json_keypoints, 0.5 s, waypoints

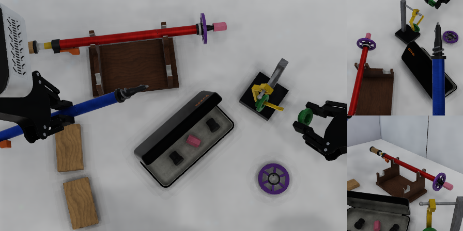R 325 -214 114, 59 60 -54, 71 -70 -1, 30. L 368 137 202, 0 -50 -87, -100 0 0, 15. Camera 152 22 924, 25 -4 -97, -16 -99 0
{"right": {"points": [254.6, -286.8, 178.0, 307.4, -196.7, 113.9, 343.2, -232.2, 113.2]}, "left": {"points": [368.0, 196.9, 306.6, 351.1, 137.2, 202.4, 385.8, 137.3, 202.6]}}

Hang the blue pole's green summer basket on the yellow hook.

{"right": {"points": [262.5, -277.8, 165.7, 319.7, -191.4, 101.9, 348.4, -220.0, 101.7]}, "left": {"points": [368.3, 197.4, 306.5, 358.6, 137.2, 202.6, 378.6, 137.5, 202.5]}}
